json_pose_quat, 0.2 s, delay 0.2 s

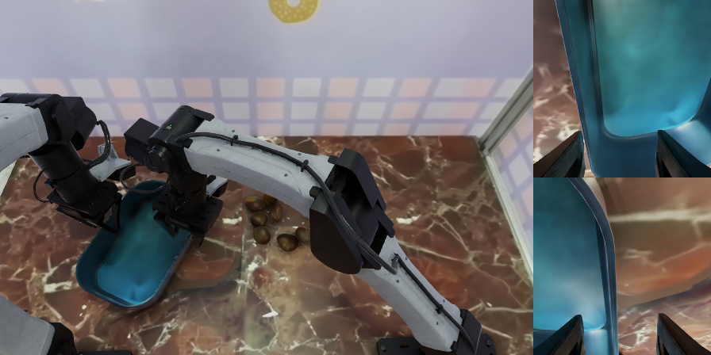R 213 118 79, -22 16 -96, -41 -91 -5, 46. L 237 269 89, -21 -14 -97, -41 -89 21, 45. Camera -81 -6 709, 55 -3 -83, -4 -100 1
{"right": {"position": [0.213, 0.118, 0.079], "rotation": [0.054, -0.970, 0.205, 0.123], "gripper": 0.046}, "left": {"position": [0.237, 0.269, 0.089], "rotation": [0.090, 0.968, -0.219, -0.087], "gripper": 0.045}}

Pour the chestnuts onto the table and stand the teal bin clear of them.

{"right": {"position": [0.224, 0.029, 0.181], "rotation": [0.017, -0.996, 0.062, -0.062], "gripper": 0.055}, "left": {"position": [0.253, 0.292, 0.183], "rotation": [0.019, 0.995, -0.064, 0.079], "gripper": 0.055}}
